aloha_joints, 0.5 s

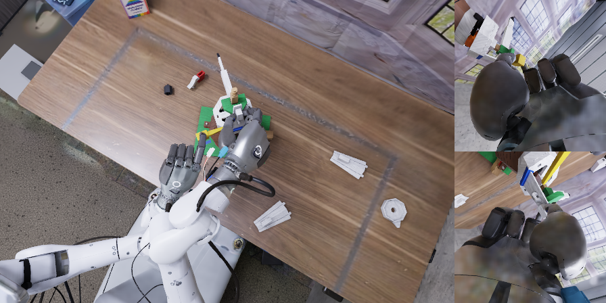R joints -55 2 -38 -133 -81 -65 31, 550 -40 289, 55 53 -65, -69 72 0, 12, tips -32 -156 234, -32 -174 235, -13 -152 139, 9 -147 136, 26 -157 126. L joints 63 6 49 -85 106 63 48, 468 18 247, 98 18 -3, 2 1 100, 15, tips -33 146 235, -33 170 235, -12 143 142, 9 141 144, 23 151 131. Camera 318 -134 956, 20 11 -97, 48 -88 0
[1.104, 0.106, 0.848, -1.479, 1.848, 1.100, 0.834, 0.16, -0.033, 0.146, 0.235, -0.033, 0.170, 0.235, -0.012, 0.143, 0.142, 0.009, 0.141, 0.144, 0.023, 0.151, 0.131, -0.959, 0.035, -0.664, -2.327, -1.420, -1.142, 0.548, 0.12, -0.032, -0.156, 0.234, -0.032, -0.174, 0.235, -0.013, -0.152, 0.139, 0.009, -0.147, 0.136, 0.026, -0.157, 0.126]

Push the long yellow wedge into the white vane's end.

[1.090, 0.091, 0.848, -1.451, 1.851, 1.108, 0.843, 0.00, -0.033, 0.146, 0.235, -0.033, 0.170, 0.235, -0.012, 0.144, 0.142, 0.009, 0.141, 0.144, 0.023, 0.151, 0.131, -0.993, 0.077, -0.641, -2.321, -1.445, -1.093, 0.554, 0.00, -0.032, -0.156, 0.234, -0.032, -0.174, 0.235, -0.013, -0.152, 0.139, 0.009, -0.147, 0.136, 0.026, -0.157, 0.126]
